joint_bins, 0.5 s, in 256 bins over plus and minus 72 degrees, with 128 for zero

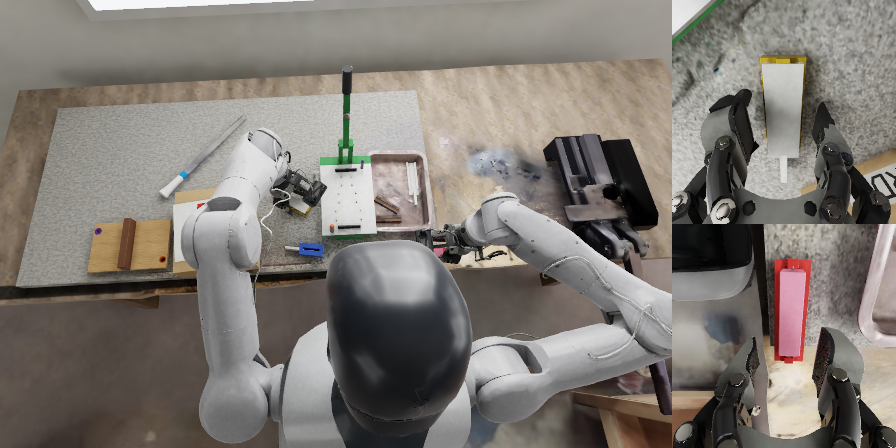R joints -120 19 128 -123 2 -44 59, 312 -226 54, 0 34 -94, 100 0 0, 50. L joints 139 89 -98 -66 47 -48 48, 489 164 18, -13 -22 -97, -85 52 0, 52. Camera 57 57 1015, 34 -1 -94, -6 -100 -1

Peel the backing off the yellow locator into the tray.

128 128 128 128 128 128 128 108 128 131 133 129 125 129 131 46
